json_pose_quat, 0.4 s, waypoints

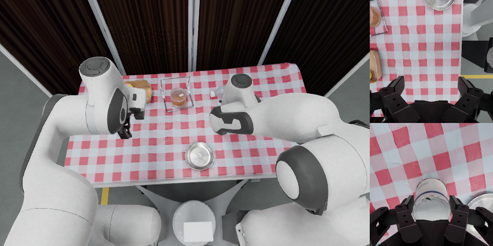R 444 -128 116, 2 0 -100, -98 20 -2, 57. L 331 253 326, 1 -1 -100, -100 -2 -1, 85. Camera -3 44 1066, 42 2 -91, 2 -100 -1
{"right": {"position": [0.444, -0.128, 0.116], "rotation": [0.008, -0.632, 0.775, -0.006], "gripper": 0.057}, "left": {"position": [0.331, 0.253, 0.326], "rotation": [0.001, -0.716, 0.698, -0.009], "gripper": 0.085}}

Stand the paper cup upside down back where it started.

{"right": {"position": [0.480, -0.157, 0.097], "rotation": [-0.002, -0.642, 0.767, 0.001]}}
